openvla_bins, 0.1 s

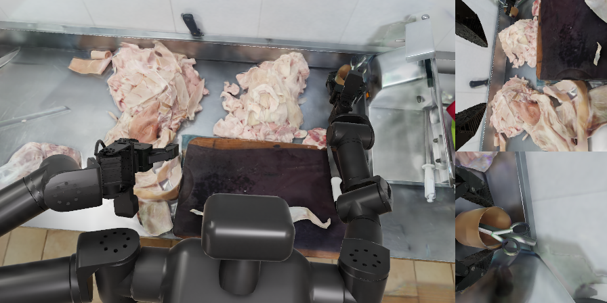R 437 -277 1368, 32 -65 69, 93 34 -12, 75. L -184 -29 997, 22 -29 93, -97 -11 20, 95. Camera 1250, 1 -36 -93

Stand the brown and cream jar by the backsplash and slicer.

128 129 129 128 128 128 169 128 128 128 128 128 128 254
